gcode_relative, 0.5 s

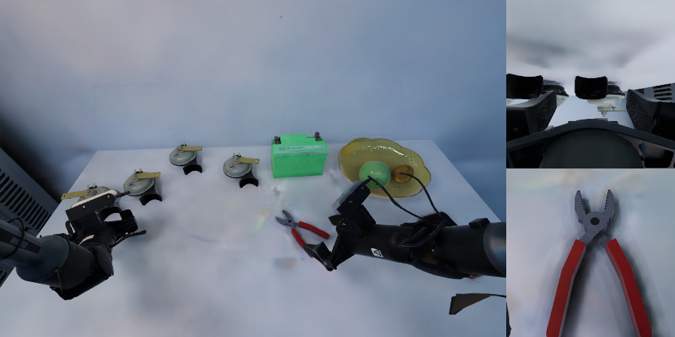R 273 -119 62, 50 49 -71, 69 -72 0, 89. L 330 393 49, 74 40 -55, -47 88 0, 85. Camera 12 24 548, 70 1 -72, -2 -100 -4

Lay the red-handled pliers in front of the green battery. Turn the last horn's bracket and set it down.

T1 G91 G1 X0.3 Y-0.1 Z0.4 A0.0 B0.0 C0.0 S90.5
T2 G91 G1 X-0.1 Y0.2 Z0.1 A0.0 B0.0 C0.0 S84.7
